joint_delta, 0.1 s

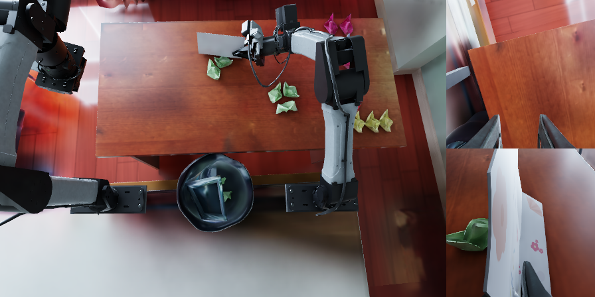R joints 11 147 98 -14 -62 -56, 479 -69 56, 4 91 -42, 99 -8 -8, 8. L joints -4 89 89 -89 -12 -83, 266 329 284, 3 21 -98, 98 -18 0, 29. Camera 2 3 867, 18 -3 -98, -1 -100 3

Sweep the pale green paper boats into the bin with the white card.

R526390315634516521492 L500500500500500500501
